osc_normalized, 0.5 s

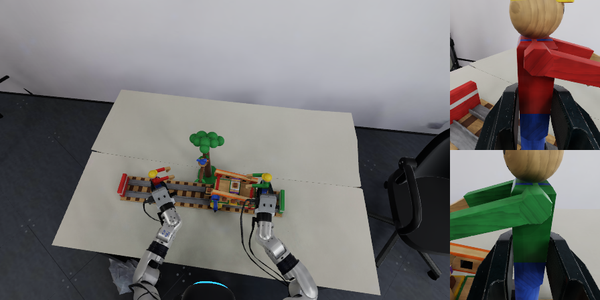R 428 -139 183, 100 -2 0, -2 -100 2, 22. L 433 252 117, 85 53 1, 53 -85 0, 22. Camera 49 -21 1073, 49 3 -87, 9 -100 1

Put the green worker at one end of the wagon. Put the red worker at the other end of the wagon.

[0.002, 0.010, -0.011, 0.000, 0.000, 0.000, 0.60, 0.000, 0.000, 0.000, 0.000, 0.000, 0.000, 0.61]
